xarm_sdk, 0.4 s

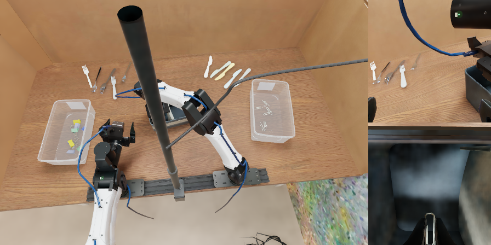R 329 67 60, 7 -1 -100, 19 -98 2, 9. L 242 219 182, 98 -14 -12, -17 -97 -19, 93. Camera -188 -23 965, 46 -2 -89, -9 -100 -2
right.set_servo_cartesian([329.4, 66.8, 60.2, 178.9, -4.0, 10.8])
right.set_gripper_position(86)
left.set_servo_cartesian([242.1, 218.6, 181.7, -121.3, -76.8, -67.7])
left.set_gripper_position(850)

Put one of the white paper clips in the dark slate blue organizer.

right.set_servo_cartesian([328.8, 67.4, 48.3, 179.5, -3.3, 9.9])
right.set_gripper_position(44)
left.set_servo_cartesian([242.1, 218.6, 181.9, -121.1, -76.8, -67.9])
